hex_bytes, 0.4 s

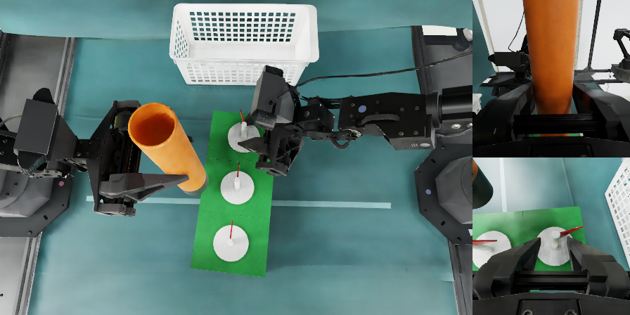R 10 561 214, -72 68 14, 19 0 98, 36. L -78 408 122, 99 -11 -5, -5 -1 -100, 46. Camera 690, -1 96 29, 100 1 0

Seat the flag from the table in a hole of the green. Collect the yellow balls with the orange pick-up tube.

7A67F077880080080075A800800800800800800FFF
